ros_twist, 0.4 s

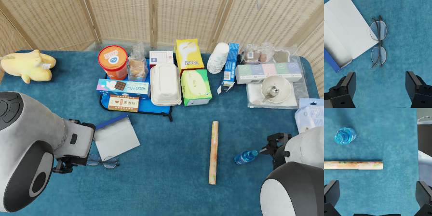R 323 -247 303, -4 2 -100, -100 1 4, 85. L 324 249 224, 1 -1 -100, -100 2 -1, 56. Camera 241 9 840, 37 3 -93, 12 -99 2

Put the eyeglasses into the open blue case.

right_twist: {linear: {x: 0.000, y: 0.000, z: 0.000}, angular: {x: 0.00, y: 0.00, z: 0.00}}
right_gripper: {position: 0.085}
left_twist: {linear: {x: -0.003, y: 0.001, z: -0.113}, angular: {x: 0.00, y: 0.00, z: 0.00}}
left_gripper: {position: 0.031}
